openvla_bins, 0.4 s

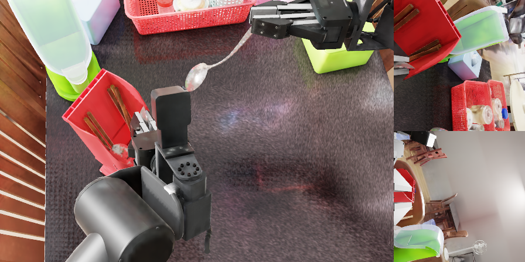R 94 -162 637, -100 4 -5, -6 -78 62, 14. L -89 -15 725, -37 -49 79, 93 -18 32, 9. Camera 888, 0 -40 -92

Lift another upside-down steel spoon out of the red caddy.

128 128 128 128 128 128 0 127 144 160 128 127 127 0
